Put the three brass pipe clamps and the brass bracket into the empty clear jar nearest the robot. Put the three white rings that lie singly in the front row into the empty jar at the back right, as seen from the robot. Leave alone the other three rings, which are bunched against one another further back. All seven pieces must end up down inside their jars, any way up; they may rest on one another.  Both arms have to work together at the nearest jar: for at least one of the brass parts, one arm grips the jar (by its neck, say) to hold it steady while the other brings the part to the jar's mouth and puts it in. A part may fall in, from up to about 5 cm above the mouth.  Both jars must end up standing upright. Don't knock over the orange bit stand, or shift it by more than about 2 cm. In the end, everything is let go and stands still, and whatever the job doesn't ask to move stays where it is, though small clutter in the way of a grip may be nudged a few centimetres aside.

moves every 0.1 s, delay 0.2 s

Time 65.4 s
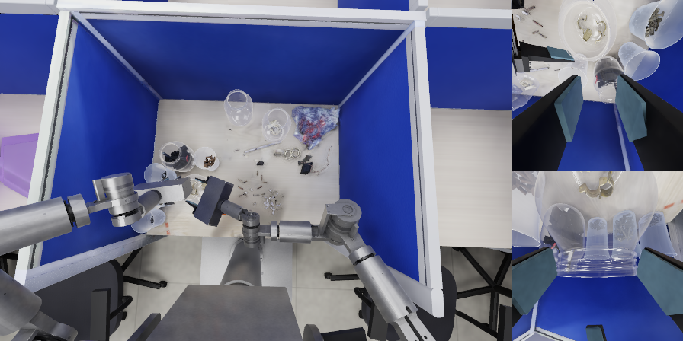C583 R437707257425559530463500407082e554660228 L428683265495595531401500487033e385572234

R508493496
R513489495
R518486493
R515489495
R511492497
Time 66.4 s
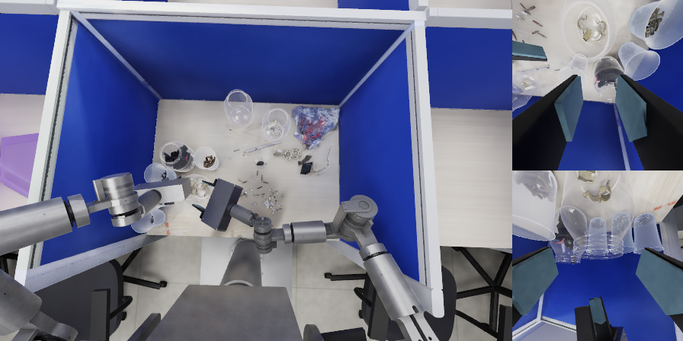C583 R445701254425559530463500407082e563659230 L428683265495595531401499487033e385572234

hold
hold
hold
hold
hold
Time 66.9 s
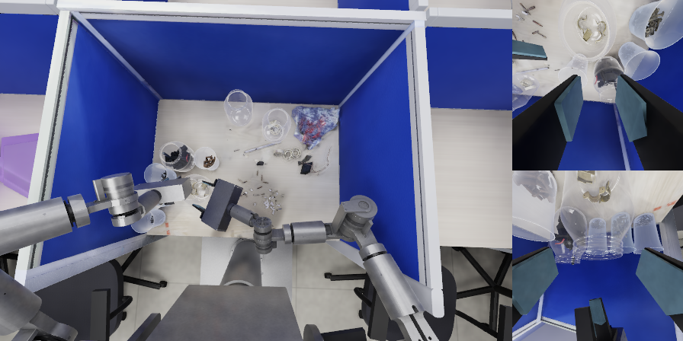C583 R445701254425559530463500407082e563660230 L428683265495595531401499487033e385572234

hold
hold
hold
hold
hold
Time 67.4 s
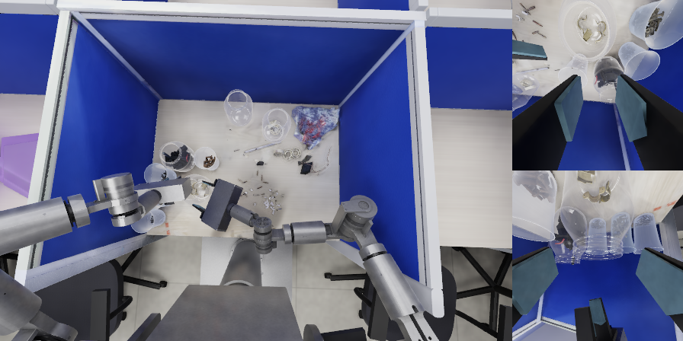C583 R445701254425559530463500407082e563660230 L428683265495595531401499487033e385572234

hold
hold
hold
hold
hold
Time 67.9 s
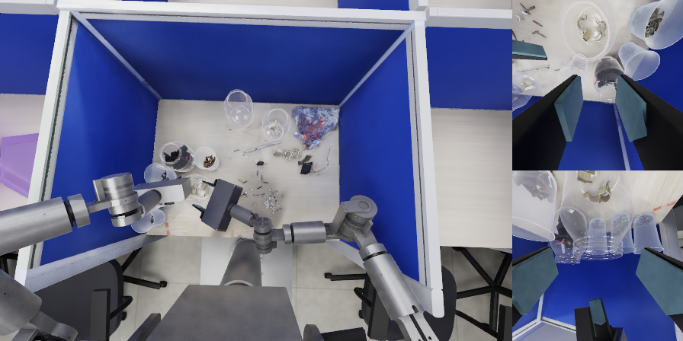C583 R445701254425559530463500407082e563660230 L428683265495595531401499487033e385572234

done
